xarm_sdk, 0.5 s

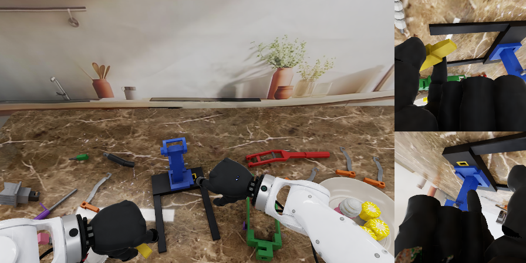R 469 -51 72, -3 50 -86, -72 -61 -33, 46, tips -8 -118 205, 7 -175 197, -25 -133 94, -8 -135 88, 8 -125 80. L 319 111 87, -25 -32 -91, 78 -63 1, 18, tips -4 136 197, 4 157 187, -23 131 94, -13 128 84, 4 124 76. Camera 160 -10 625, 69 0 -73, 0 -100 0
right.set_servo_cartesian([468.8, -50.9, 71.6, -159.0, 22.4, -41.6])
right.set_gripper_position(399)
right.move_thumb(-8.1, -118.0, 204.7)
right.move_index(7.2, -175.4, 197.2)
right.move_middle(-25.5, -133.3, 93.9)
right.move_ring(-7.9, -135.4, 87.9)
right.move_little(8.2, -124.8, 79.9)
left.set_servo_cartesian([318.8, 110.9, 87.5, 179.5, 24.2, 50.7])
left.set_gripper_position(155)
left.move_thumb(-3.9, 135.9, 197.1)
left.move_index(4.1, 156.8, 187.1)
left.move_middle(-22.7, 130.7, 94.1)
left.move_ring(-13.1, 128.4, 84.4)
left.move_little(4.4, 123.6, 75.9)

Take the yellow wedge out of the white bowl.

right.set_gripper_position(396)
right.move_thumb(-8.2, -117.6, 204.8)
right.move_little(8.3, -124.7, 79.9)
left.set_servo_cartesian([319.6, 43.3, 64.4, 179.6, 22.8, 29.6])
left.set_gripper_position(0)
left.move_thumb(-4.1, 135.8, 197.2)
left.move_index(4.1, 156.9, 187.1)
